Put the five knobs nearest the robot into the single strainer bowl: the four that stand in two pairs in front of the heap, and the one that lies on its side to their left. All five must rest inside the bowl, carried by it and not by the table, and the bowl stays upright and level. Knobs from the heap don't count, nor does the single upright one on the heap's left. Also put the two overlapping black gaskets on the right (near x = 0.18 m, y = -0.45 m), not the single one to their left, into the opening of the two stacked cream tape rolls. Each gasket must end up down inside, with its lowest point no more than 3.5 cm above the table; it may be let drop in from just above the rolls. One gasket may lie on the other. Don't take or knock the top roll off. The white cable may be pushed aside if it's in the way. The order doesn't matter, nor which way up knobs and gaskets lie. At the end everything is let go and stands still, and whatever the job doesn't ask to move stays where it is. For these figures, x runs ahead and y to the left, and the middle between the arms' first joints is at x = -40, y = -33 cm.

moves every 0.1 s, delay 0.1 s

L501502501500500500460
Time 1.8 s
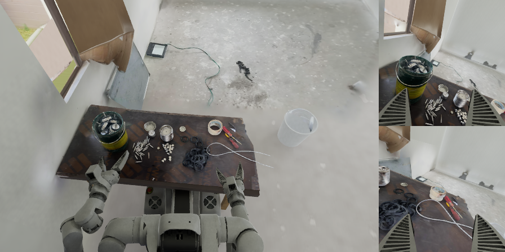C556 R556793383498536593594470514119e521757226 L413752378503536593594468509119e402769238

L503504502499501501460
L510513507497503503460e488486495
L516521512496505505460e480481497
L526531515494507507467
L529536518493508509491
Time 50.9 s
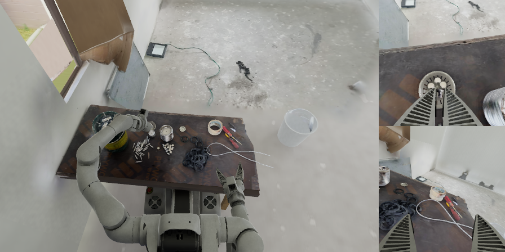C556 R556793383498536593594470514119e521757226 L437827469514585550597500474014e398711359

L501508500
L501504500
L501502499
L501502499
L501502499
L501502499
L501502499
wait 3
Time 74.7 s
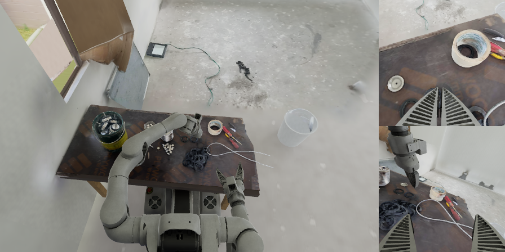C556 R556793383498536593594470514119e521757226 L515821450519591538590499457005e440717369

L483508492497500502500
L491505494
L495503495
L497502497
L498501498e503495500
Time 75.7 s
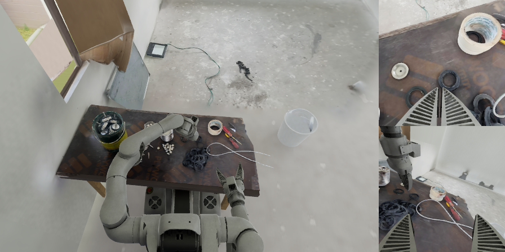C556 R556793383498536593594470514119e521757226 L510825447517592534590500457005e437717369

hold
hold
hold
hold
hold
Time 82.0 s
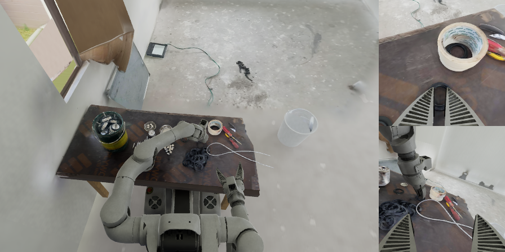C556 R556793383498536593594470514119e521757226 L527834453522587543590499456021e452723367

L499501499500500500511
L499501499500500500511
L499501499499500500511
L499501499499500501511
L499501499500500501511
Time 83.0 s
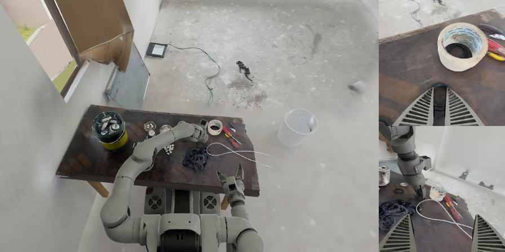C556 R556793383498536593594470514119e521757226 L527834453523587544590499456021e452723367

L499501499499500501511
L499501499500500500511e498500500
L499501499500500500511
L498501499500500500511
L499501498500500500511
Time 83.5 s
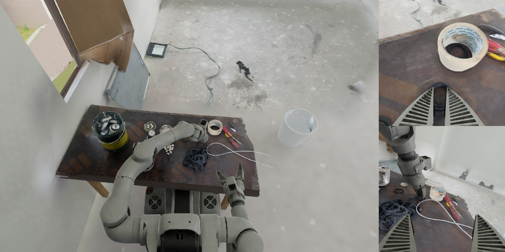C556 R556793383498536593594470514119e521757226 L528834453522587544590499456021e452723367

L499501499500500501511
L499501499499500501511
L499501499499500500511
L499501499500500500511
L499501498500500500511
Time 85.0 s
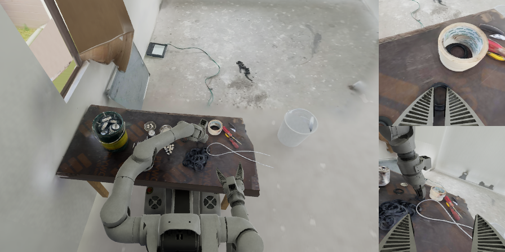C556 R556793383498536593594470514119e521757226 L527834453522587543590499456021e451722367

L500484499500500500511
L501471498500500500511
L503458503502501499511
L506451506505501498511
L516461515509501495511
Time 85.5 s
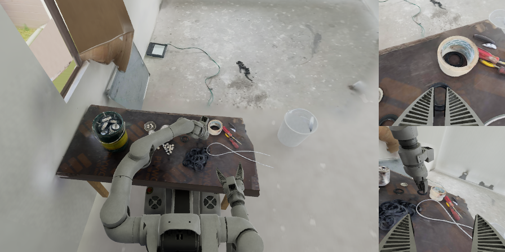C556 R556793383498536593594470514119e521757226 L528822454523586545590499456021e448719368

L527474523512501493511
L532488526511500494511
L536498524508500495511e531512494
L532506519506501496511e536512491
L527515512503501497511
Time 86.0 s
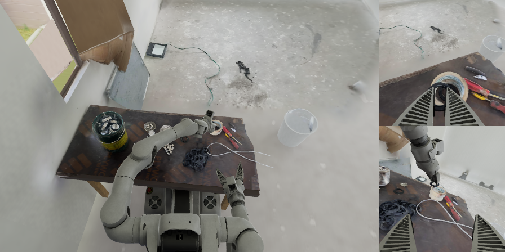C556 R556793383498536593594470514119e521757226 L541813467530574560589499455021e452719367

L517513508502500499511
L511511502501500500511
L506508499500500500510
L503504499500500500510
L503501499500500500510
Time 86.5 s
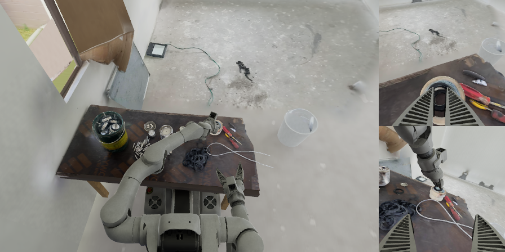C556 R556793383498536593594470514119e521757226 L547819470531572562589499455021e463722364

L502500499500500500510
L502500499500500500510
L501500499500500499510
L501500499500501499510
L500500500500500500510
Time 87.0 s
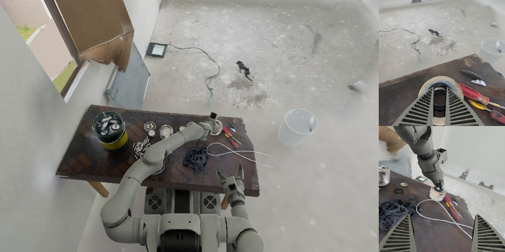C556 R556793383498536593594470514119e521757226 L547819470532572562589499455021e464722363

L500499500500500500496
hold
hold
hold
hold
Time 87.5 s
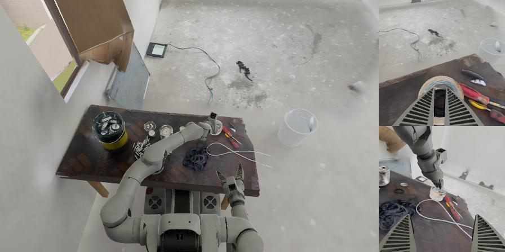C556 R556793383498536593594470514119e521757226 L547819470532572562589499455018e463723364

hold
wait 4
L499498498
L498495496
L494487489500500500508
L490479483500500500508
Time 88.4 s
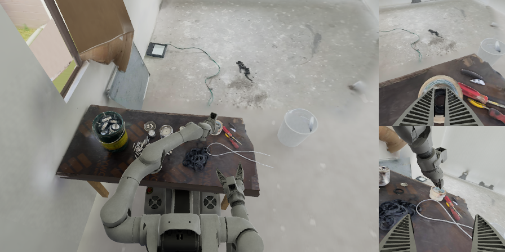C556 R556793383498536593594470514119e521757226 L547817468532572562589499455020e459722365

L487476481500500500527
L486476480500500500523
L489481483500500500511
L491486488
L495493493
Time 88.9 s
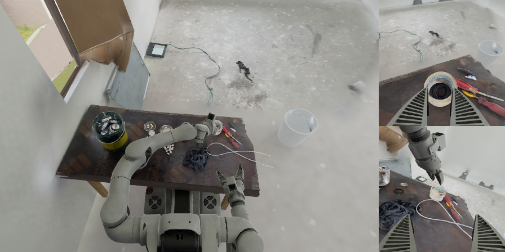C556 R556793383498536593594470514119e521757226 L542806459532571562589499455046e443721369

L497497496
L499499498
hold
hold
hold
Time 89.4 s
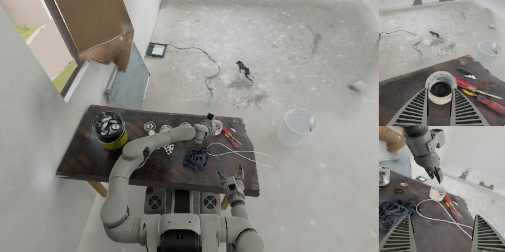C556 R556793383498536593594470514119e521757226 L541804458532571562589499455046e440721369

hold
hold
hold
hold
hold
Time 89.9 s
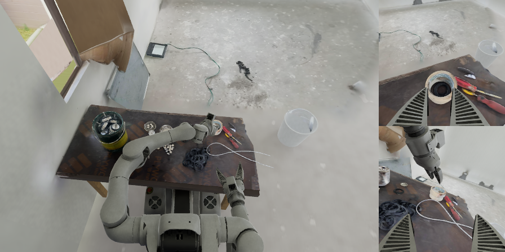C556 R556793383498536593594470514119e521757226 L541804457532572562589499455046e440721369

hold
hold
hold
hold
hold
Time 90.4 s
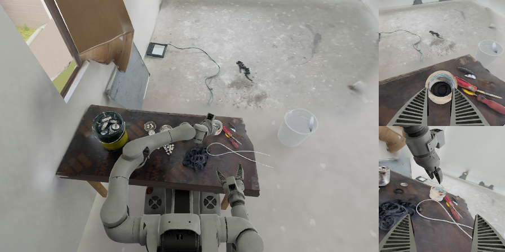C556 R556793383498536593594470514119e521757226 L541804457532572562589499455046e440721369

done
